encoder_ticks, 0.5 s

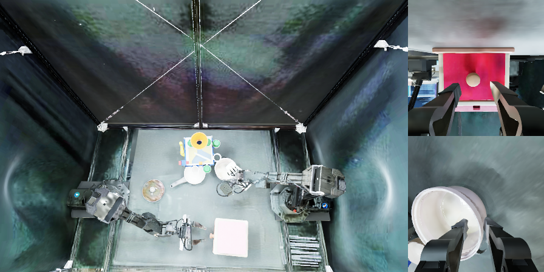R joints -16 -5 45 -20 35 -42, 128 -175 53, 27 21 -94, -70 -63 -34, 20. L joints -27 24 36 -33 -45 17, -160 -26 63, -6 -95 -32, 100 -7 0, 40. Camera -188 -37 1241, 41 1 -91, 1 -100 -1
1871,1986,2565,1823,2443,1571,20,1737,2327,2461,1675,1532,2238,40

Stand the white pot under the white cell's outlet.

1855,2025,2520,1791,2412,1565,22,1737,2327,2462,1675,1532,2238,40
